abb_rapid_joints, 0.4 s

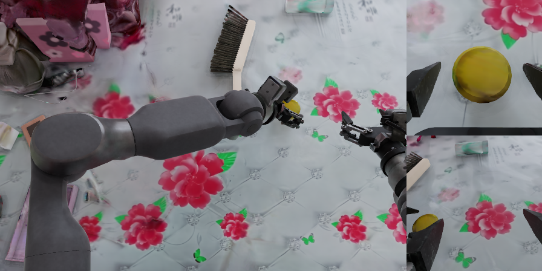R joints -85 7 46 127 95 -20 36, 540 -330 172, 88 5 -47, 6 -100 0, 88. L joints 147 82 -97 -76 -109 20 -16, 629 -192 51, 48 -54 -69, -75 -66 -1, 87. Camera 154 2 855, 43 6 -90, 3 -100 -6
T_ROB_R: MoveAbsJ [-84.6,6.9,46.1,127.0,95.2,-19.7,36.1], vmax, fine, tool0;
T_ROB_R: g_MoveTo 88.2;
T_ROB_L: MoveAbsJ [146.6,82.5,-96.8,-75.7,-108.6,20.2,-15.8], vmax, fine, tool0;
T_ROB_L: g_MoveTo 86.8;

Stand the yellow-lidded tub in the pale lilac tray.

T_ROB_L: MoveAbsJ [149.0,83.1,-97.6,-73.9,-107.1,20.0,-15.5], vmax, fine, tool0;
T_ROB_L: g_MoveTo 88.1;
